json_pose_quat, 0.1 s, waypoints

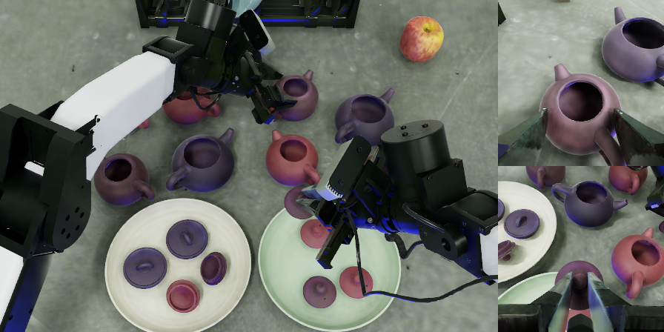R 309 -80 115, 41 63 -66, 86 -50 5, 12. L 539 -58 56, 29 -74 -61, -93 -37 0, 54. Camera -15 -3 724, 52 0 -85, 1 -100 1
{"right": {"position": [0.309, -0.080, 0.115], "rotation": [0.186, -0.785, -0.463, -0.368], "gripper": 0.012}, "left": {"position": [0.539, -0.058, 0.056], "rotation": [0.249, 0.743, -0.504, 0.362], "gripper": 0.054}}

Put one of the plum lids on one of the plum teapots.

{"right": {"position": [0.374, -0.087, 0.125], "rotation": [0.179, -0.797, -0.473, -0.330], "gripper": 0.000}}
